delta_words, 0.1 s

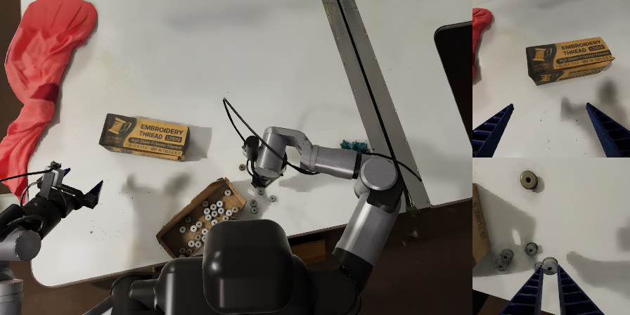R 118 1157 271, 1 100 -1, 75 0 66, 20. L -431 999 248, 27 60 75, 94 1 -35, 103. Camera 1221, 1 96 29, 100 -1 0

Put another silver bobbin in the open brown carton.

R left 40 up 41 near 15 ccw 1 close 12
